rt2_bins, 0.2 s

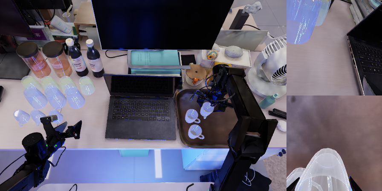R 386 -345 77, -2 1 -100, -41 -91 0, 52. L 307 250 83, 86 -37 -37, -15 -85 51, 87. Camera -4 -29 847, 51 -3 -86, -1 -100 2

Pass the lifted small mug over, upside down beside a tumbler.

0 128 133 149 136 118 126 223 126 114 134 111 135 118 0
